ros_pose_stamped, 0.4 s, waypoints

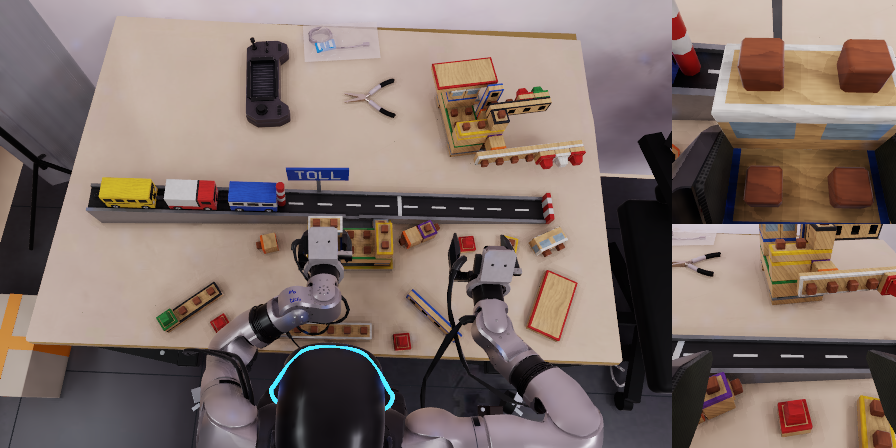R 341 -246 144, 96 2 -26, 2 -100 0, 81. L 352 31 94, 87 5 -50, 6 -100 1, 63. Camera 49 -6 985, 34 2 -94, 6 -100 0
right_pose: {position: {x: 0.3409, y: -0.2463, z: 0.1440}, orientation: {x: -0.795, y: -0.009, z: -0.607, w: 0.004}}
right_gripper: {position: 0.0809}
left_pose: {position: {x: 0.3524, y: 0.0314, z: 0.0944}, orientation: {x: -0.865, y: -0.026, z: -0.501, w: 0.012}}
left_gripper: {position: 0.0632}

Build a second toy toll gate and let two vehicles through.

right_pose: {position: {x: 0.3411, y: -0.2463, z: 0.1442}, orientation: {x: -0.795, y: -0.008, z: -0.607, w: 0.004}}
right_gripper: {position: 0.0817}
left_pose: {position: {x: 0.3444, y: 0.0345, z: 0.0713}, orientation: {x: -0.883, y: -0.012, z: -0.469, w: 0.026}}
left_gripper: {position: 0.0225}
